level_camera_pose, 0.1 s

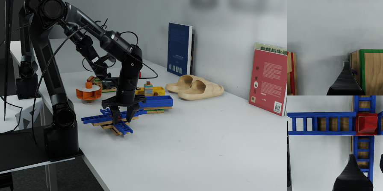R -65 392 976, -13 95 27, 90 0 44, 40. L -156 415 1470, 45 87 21, 40 1 -92, 47. Camera 451, 0 30 95, 100 -1 0
R484598494487595527590500544040 L461604617545587521540501408047

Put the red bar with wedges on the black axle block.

R485592492489596526590498543039 L462604618546587521540501408048
